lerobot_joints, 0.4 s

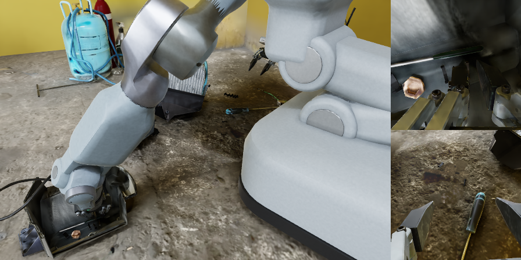R joints -71 18 3 86 27 17 -55, 310 -309 214, 13 72 -68, 98 -18 0, 70. L joints 75 -27 2 -53 -39 -5 34, 270 571 28, 38 -22 -90, -50 -87 0, 13. Camera -345 839 690, 57 -64 -52, -75 -66 0
{"right_j1.pos": -70.6, "right_j2.pos": 18.2, "right_j3.pos": 3.5, "right_j4.pos": 85.6, "right_j5.pos": 27.2, "right_j6.pos": 17.1, "right_j7.pos": -55.3, "right_grip.pos": 69, "left_j1.pos": 75.1, "left_j2.pos": -27.2, "left_j3.pos": 1.6, "left_j4.pos": -52.8, "left_j5.pos": -39.4, "left_j6.pos": -5.3, "left_j7.pos": 33.8, "left_grip.pos": 13}

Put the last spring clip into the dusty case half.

{"right_j1.pos": -70.6, "right_j2.pos": 18.2, "right_j3.pos": 3.5, "right_j4.pos": 85.6, "right_j5.pos": 27.2, "right_j6.pos": 17.1, "right_j7.pos": -55.3, "right_grip.pos": 69, "left_j1.pos": 91.8, "left_j2.pos": -9.8, "left_j3.pos": -3.3, "left_j4.pos": -71.0, "left_j5.pos": -54.9, "left_j6.pos": -4.9, "left_j7.pos": 27.5, "left_grip.pos": 14}
